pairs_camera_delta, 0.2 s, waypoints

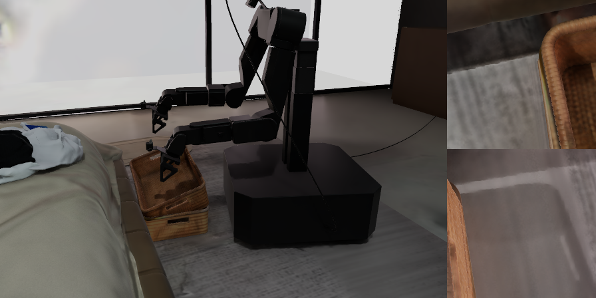R -336 -109 1921, -44 79 42, -16 -53 83, 85. L -232 95 1513, -43 85 30, -14 -39 91, 86. Base. Camera 941, 0 -94 -34

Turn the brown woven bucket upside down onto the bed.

R: position x=-4 y=+14 z=-8 rotation rx=+0.9 ry=+2.4 rz=-7.0 grip=-4 | L: position x=+3 y=+14 z=+14 rotation rx=+3.9 ry=+1.6 rz=-6.8 grip=-5
